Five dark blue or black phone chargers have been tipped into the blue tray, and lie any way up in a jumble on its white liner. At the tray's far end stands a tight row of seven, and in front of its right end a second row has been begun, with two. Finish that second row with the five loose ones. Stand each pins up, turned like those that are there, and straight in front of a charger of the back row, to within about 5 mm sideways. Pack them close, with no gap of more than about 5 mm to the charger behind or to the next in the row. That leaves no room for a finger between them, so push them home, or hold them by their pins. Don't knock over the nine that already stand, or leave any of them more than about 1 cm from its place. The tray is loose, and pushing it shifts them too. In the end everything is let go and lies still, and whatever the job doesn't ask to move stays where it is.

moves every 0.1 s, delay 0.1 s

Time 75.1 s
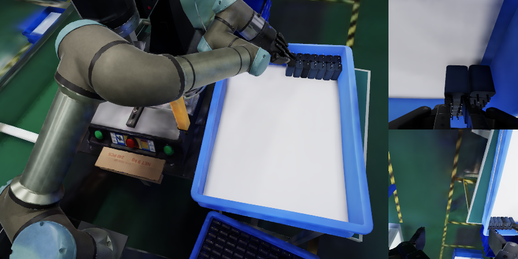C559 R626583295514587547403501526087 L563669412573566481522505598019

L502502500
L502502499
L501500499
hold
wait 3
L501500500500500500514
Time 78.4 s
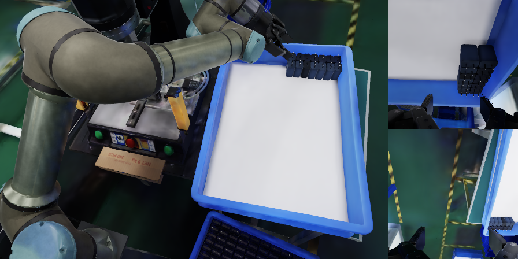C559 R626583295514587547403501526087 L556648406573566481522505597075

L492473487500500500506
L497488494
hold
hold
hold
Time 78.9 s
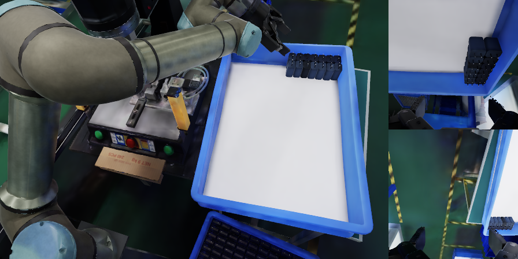C559 R626583295514587547403501526087 L553640402573566481522505597088

hold
hold
hold
hold
hold
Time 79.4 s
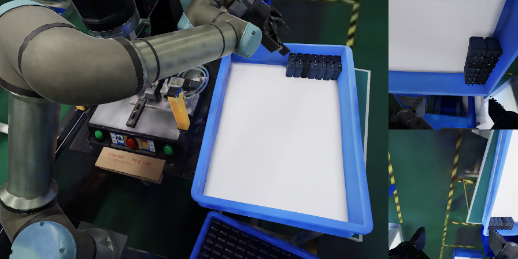C559 R626583295514587547403501526087 L553640402573566480522505597088

hold
hold
hold
hold
hold
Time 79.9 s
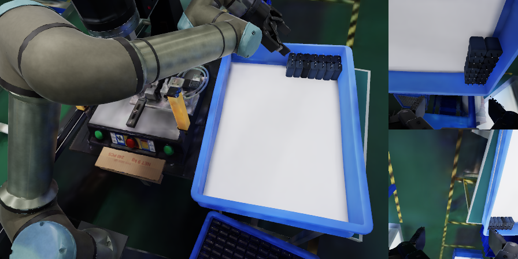C559 R626583295514587547403501526087 L553640402573566481522505597088

done
